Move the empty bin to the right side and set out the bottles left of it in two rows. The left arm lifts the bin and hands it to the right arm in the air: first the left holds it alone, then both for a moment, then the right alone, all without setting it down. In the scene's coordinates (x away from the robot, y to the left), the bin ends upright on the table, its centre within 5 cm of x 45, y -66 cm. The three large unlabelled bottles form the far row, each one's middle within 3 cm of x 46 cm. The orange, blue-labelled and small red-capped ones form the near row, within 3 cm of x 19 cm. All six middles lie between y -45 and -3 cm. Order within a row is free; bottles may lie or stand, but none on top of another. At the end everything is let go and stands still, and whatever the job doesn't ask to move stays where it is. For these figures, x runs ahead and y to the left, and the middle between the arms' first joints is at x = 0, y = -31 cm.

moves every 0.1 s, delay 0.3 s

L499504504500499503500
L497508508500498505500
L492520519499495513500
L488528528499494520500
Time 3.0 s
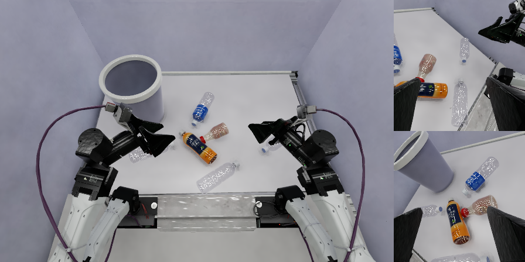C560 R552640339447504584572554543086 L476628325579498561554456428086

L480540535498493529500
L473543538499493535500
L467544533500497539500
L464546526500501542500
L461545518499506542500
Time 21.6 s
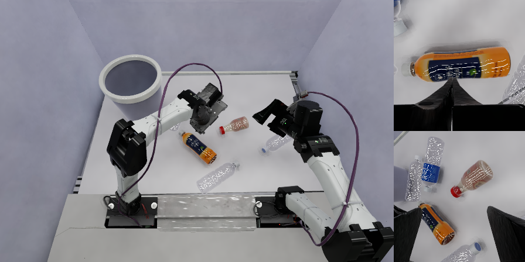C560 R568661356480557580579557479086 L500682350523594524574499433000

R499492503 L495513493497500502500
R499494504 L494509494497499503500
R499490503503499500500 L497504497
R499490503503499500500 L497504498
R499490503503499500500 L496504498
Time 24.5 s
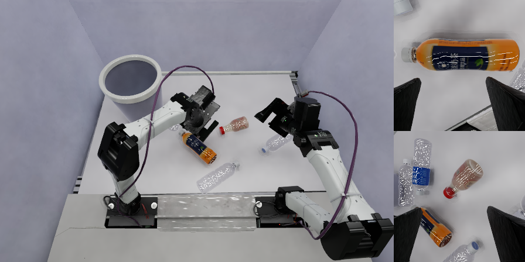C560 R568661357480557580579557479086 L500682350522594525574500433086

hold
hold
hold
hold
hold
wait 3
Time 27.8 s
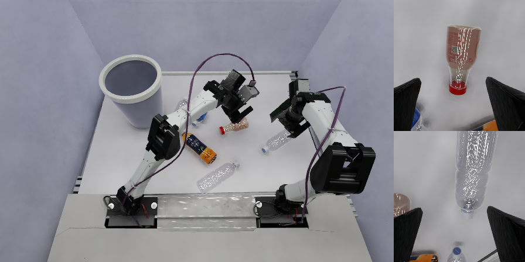C560 R594681357524593526559507419086 L545680375558578525540499408086

R508507485492505497500 L514505498501503499500
R507507486493504497500 L511507496
R505506490494502498500 L505508495
R503503494497501499500 L502504498
R501503497 L500502501
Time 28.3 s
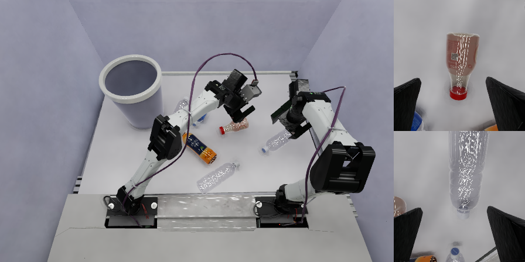C560 R596682354527594521556503417086 L548681375559577524538500407086

R500502499 L499501502
L499501502
L499499502
L499498502
L499498502
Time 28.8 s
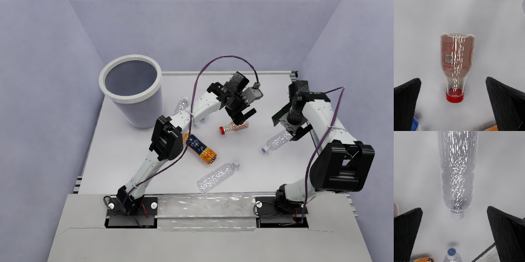C560 R597683353528594518555500417086 L549682374559577523537500407086

L499498501
L500498501
hold
L500498500
hold
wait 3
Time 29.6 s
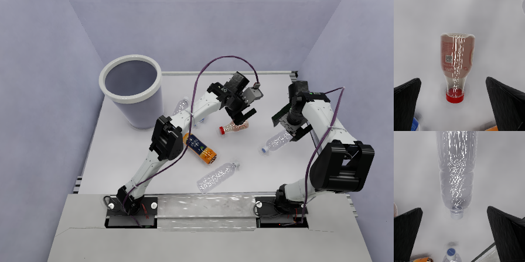C560 R597683353528594518555499417086 L549682374559577523537500407086

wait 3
R500496499502499501500 L504498506506501500500
R500492497504497502500 L508496511513502500500
R502482493511493504500 L512505504515504502500
R503471491518489505500 L514515495515506504500
R503461489526485504500 L515521492511505504500
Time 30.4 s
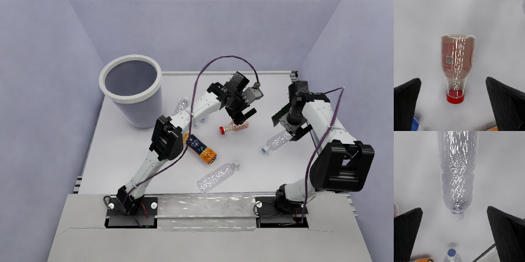C560 R597684353528594518555500417086 L550681375560576525536502407086

R501457490530481503500 L517517498510504501500
R498464493527480500500 L515515510509501499500
R497471497523481498500 L511527515506499500500
R496480503517483497500 L506539513503499502500
R496486505512486498500 L503547510500499504500
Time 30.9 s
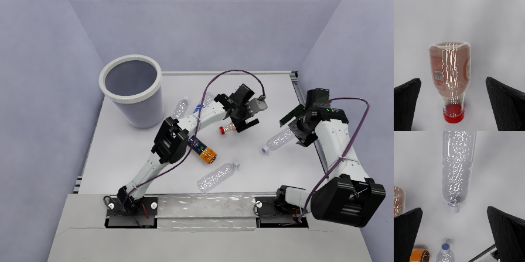C560 R600672345522586546563523426086 L556690372560575528529513405086

R497490506508490498500 L501538508500499504500
R497492507506493499500 L501524507501499503500
R497493506505495499500 L501511507
R498493506505496499500 L501502508503499500500
R498493505505496499500 L501499507503499500500
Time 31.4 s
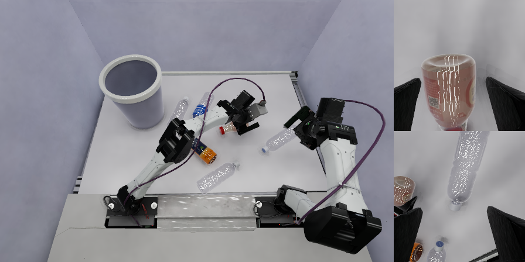C560 R599669344518580558571530437086 L558704374558577528528513405086

R498493505504496499500 L500500507
R499493505504497499500 L499500506
R500495504502498500500 L499500506
R500497503 L499501505
R500497501 L499503504
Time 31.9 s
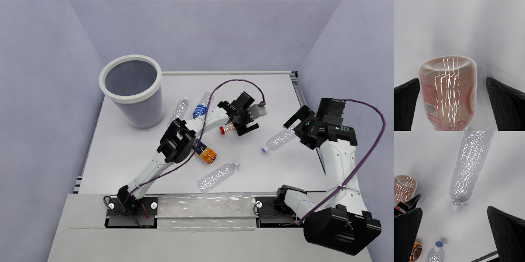C560 R599668345516578560573531439086 L559704375558576529528514405086

R500498501 L498504502
R501498501 L499503501
R501498501 L499502500
R501498501
R500498501
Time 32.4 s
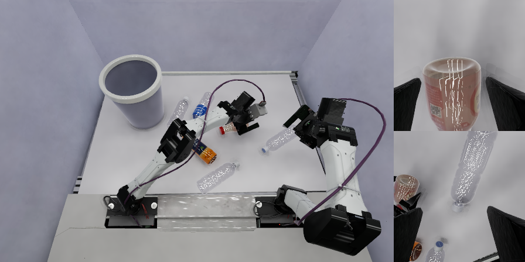C560 R599667346515578561574532441086 L559704376558576530529516406086

R500498501
R500498501
hold
hold
hold
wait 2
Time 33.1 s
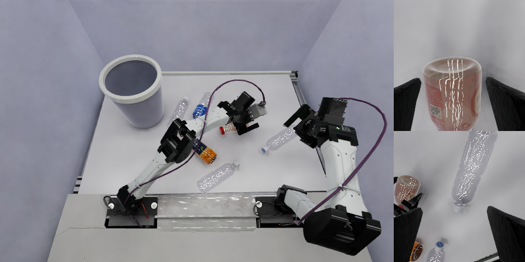C560 R599667346516577562574532441086 L559704376558576531529516406086

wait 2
L499500500499500500460
L499500500499499500460
L499499500499499500460
L500499500500500500460
L500492499500500500460
L500486499500500500460
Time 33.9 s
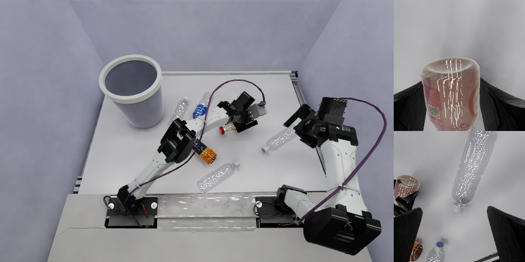C560 R599667346516577562574532441086 L558704376558576531529516406056

L495466497499498500460
L490448495499496500460
L468444486498488499490
L446442478498481498490
L427444471499474497490
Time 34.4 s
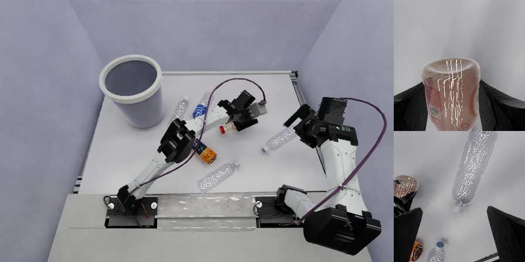C560 R599667346516577562574532441086 L558700376557576531529516406054

L428441478503470492490
L432453482505467490490
L431471481504466491490
L428485479502466493490
L427489478501466493490
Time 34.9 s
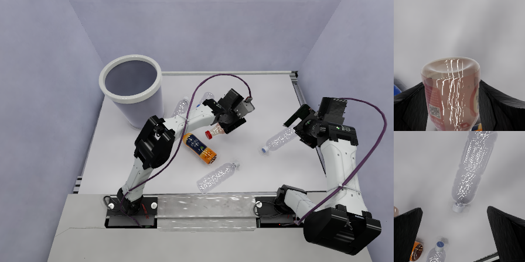C560 R599667346515577561574532441086 L533686365547579540552512415054

L426487478502465493490
L425486477503465492490
L424489476503465493490
L422494474502465494490
L421500474500466495490
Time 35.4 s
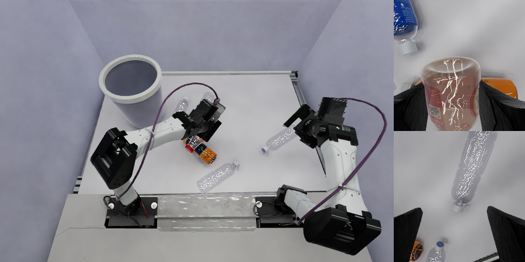C560 R599667346515578561574532440086 L504685354532578554580509441054

L419507471499466497490
L419518468497467498490
L422527467496469499490
L437538472496475500490
L452546478496481501490
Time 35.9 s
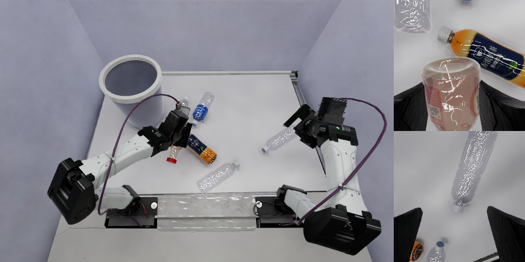C560 R599667346515578561574532440086 L473684344513574565598501480054

L473546486497488502490
L487541494500493501490
L496526502503496500490
L498518504504497500490
L499509505504497500490
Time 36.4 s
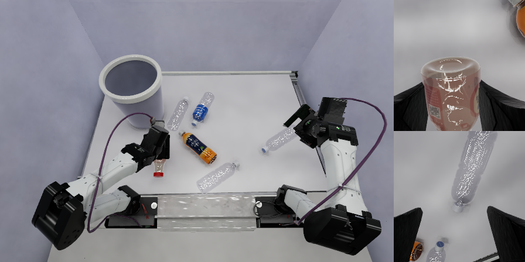C560 R599667346515578561574532440086 L458699336501579562600501497054

L498505503503497500490
L496504500502497501490
L495504498
L494505497500498502490
L494505496500498502490
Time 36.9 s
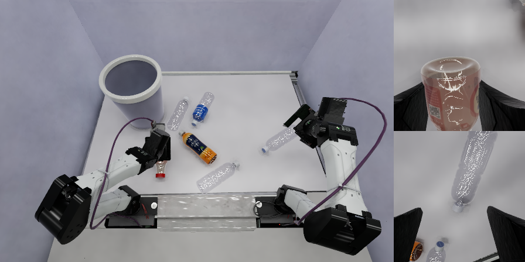C560 R599667346515578561574532440086 L459702338502577564600499498054

L495505496
L496502498
hold
hold
hold
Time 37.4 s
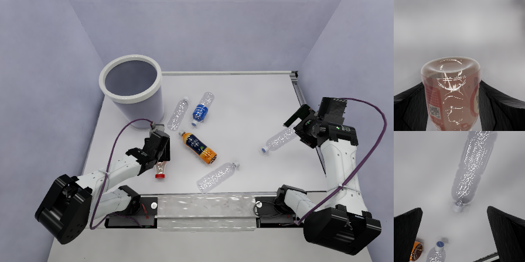C560 R599667346515578561574532440086 L458704337499577564600501500054

hold
hold
hold
hold
hold
